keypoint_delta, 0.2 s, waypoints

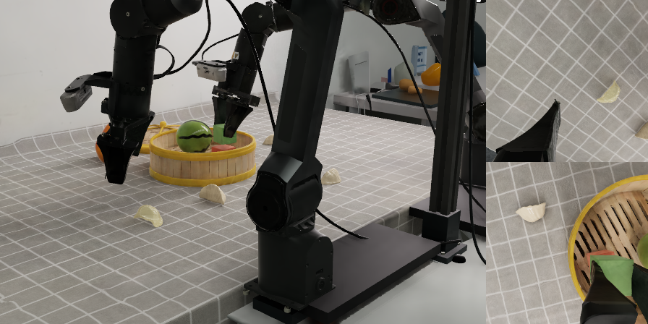R -36 302 1245, -29 94 -20, -55 1 84, 27. L -179 277 938, -16 98 11, 7 -10 99, 99. Camera 401, 0 28 96, 100 0 0

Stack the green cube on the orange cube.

R498506501484501524514501478 L500500500500499504500500495
